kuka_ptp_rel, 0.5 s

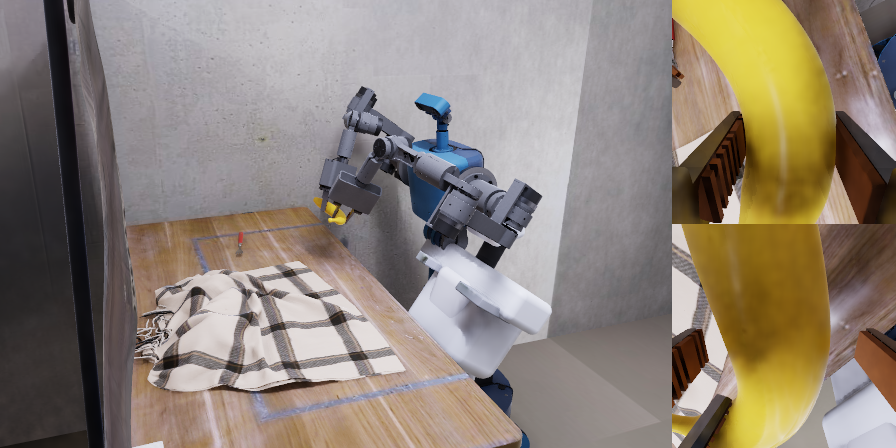R joints 39 98 -66 -74 -84 -49, 394 -23 167, 33 17 -93, -75 -54 -37, 68. L joints -38 70 -91 -115 67 38, 382 45 160, 23 -50 -84, -87 28 -41, 35. Camera 994 1676 771, -32 -88 -34, -94 34 0

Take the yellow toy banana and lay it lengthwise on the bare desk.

R: GRIP(28.7)
L: PTP_REL {A1 -0.18, A2 -0.01, A3 0.02, A4 -0.13, A5 0.07, A6 0.00}
L: GRIP(0.0)
